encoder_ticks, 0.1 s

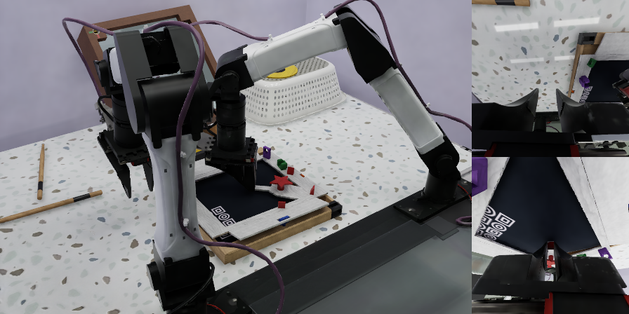R joints 54 128 106 -67 0 6, 237 19 42, 0 1 -100, 73 -68 0, 14. L joints -13 90 67 -54 -3 -9, 284 243 95, 23 -1 -97, -5 -100 0, 39. Camera -515 570 654, 71 -49 -51, -57 -82 0
2664,3506,3256,1284,2049,2116,14,1896,3069,2811,1434,2018,1940,39

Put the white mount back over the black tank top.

2658,3507,3256,1290,2043,2103,0,1896,3069,2811,1434,2018,1940,40
